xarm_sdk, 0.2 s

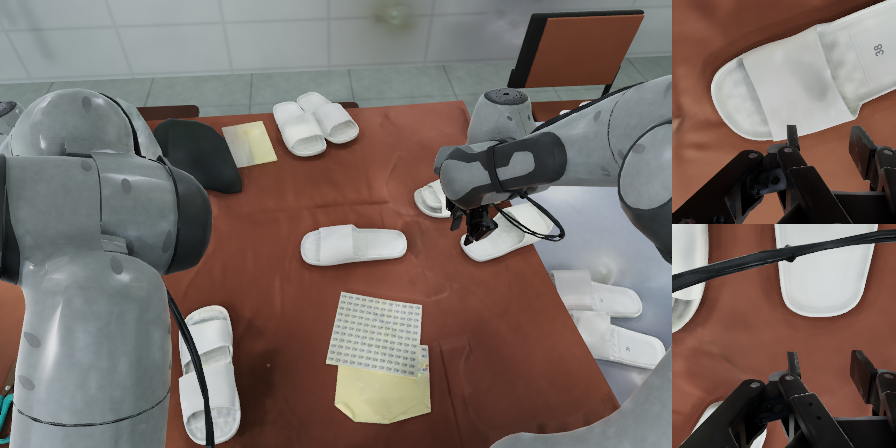R 594 -301 78, 0 0 -100, -93 -38 0, 42. L 607 486 87, 1 0 -100, -100 -7 -1, 42. Camera -40 21 860, 66 -5 -75, -8 -100 0
right.set_servo_cartesian([593.7, -301.3, 77.9, -180.0, 0.2, -67.9])
right.set_gripper_position(406)
left.set_servo_cartesian([607.1, 486.4, 87.1, -179.7, 0.0, -85.8])
left.set_gripper_position(403)

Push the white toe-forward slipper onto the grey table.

right.set_servo_cartesian([593.6, -301.3, 77.9, -179.9, 0.2, -67.9])
right.set_gripper_position(408)
left.set_servo_cartesian([608.3, 509.8, 87.1, -180.1, 0.1, -77.0])
left.set_gripper_position(410)
